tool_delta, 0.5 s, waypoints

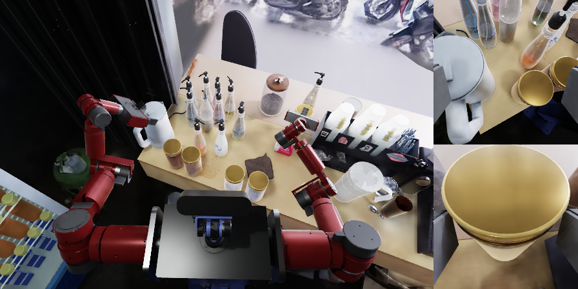R 431 1051 783, 33 67 66, 90 0 -44, 73. L -292 877 662, 51 77 39, 65 -5 -76, 78. Camera 1232, 0 86 51, 100 0 0

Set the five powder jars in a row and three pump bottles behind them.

R458389409549502462484 L500500500500500500500
